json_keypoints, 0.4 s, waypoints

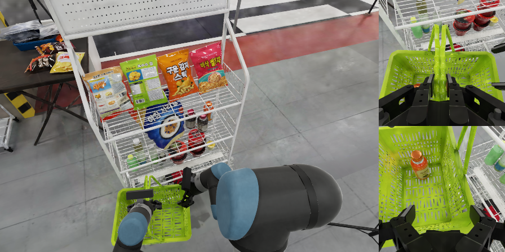R 541 -99 697, 25 53 -81, 91 -41 2, 85. L 521 47 770, 56 -15 -81, -25 -97 1, 19. Camera 149 -1 1634, 62 -22 -76, -34 -94 0
{"right": {"points": [510.8, -162.4, 794.5, 493.3, -77.7, 696.2, 588.8, -120.9, 697.9]}, "left": {"points": [453.2, 65.5, 867.0, 516.0, 28.1, 769.8, 525.7, 66.1, 769.4]}}

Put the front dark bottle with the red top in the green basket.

{"right": {"points": [598.7, -236.4, 797.2, 621.3, -153.9, 698.0, 690.7, -232.4, 704.1]}, "left": {"points": [453.3, 65.6, 866.9, 518.3, 37.4, 769.5, 523.3, 57.0, 769.3]}}
